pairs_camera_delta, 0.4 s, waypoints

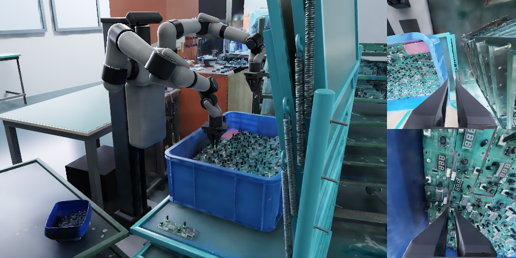R 90 69 1320, 0 94 35, 94 12 -31, 11. L 299 -197 1569, 3 93 36, 62 -30 72, 14. Camera 666, 0 -94 -34

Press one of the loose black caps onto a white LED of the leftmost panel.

R: position x=-2 y=+5 z=+1 rotation rx=-0.4 ry=+0.0 rz=-0.6 grip=-1 | L: position x=+0 y=+0 z=+1 rotation rx=-0.1 ry=+0.1 rz=+0.2 grip=-1
